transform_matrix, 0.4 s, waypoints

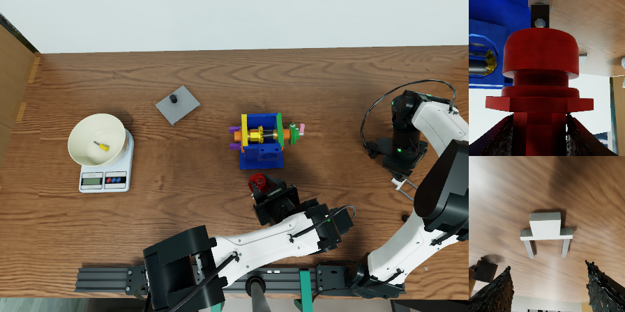R 284 -409 60, -35 -36 -87, 74 -68 -2, 48. L 228 -4 157, 75 40 -53, -47 88 0, 28. Camera 68 33 799, 34 4 -94, 0 -100 -4
right matrix: 0.582 0.736 -0.345 0.284 0.645 -0.676 -0.356 -0.409 -0.495 -0.016 -0.869 0.060; gripper: 0.048
left matrix: -0.469 -0.473 0.746 0.228 -0.251 0.881 0.401 -0.004 -0.847 0.000 -0.532 0.157; gripper: 0.028

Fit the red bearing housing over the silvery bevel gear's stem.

right matrix: 0.581 0.736 -0.346 0.283 0.645 -0.676 -0.355 -0.409 -0.496 -0.016 -0.868 0.060
left matrix: -0.433 -0.458 0.776 0.230 -0.233 0.889 0.395 -0.005 -0.871 -0.010 -0.491 0.148; gripper: 0.000
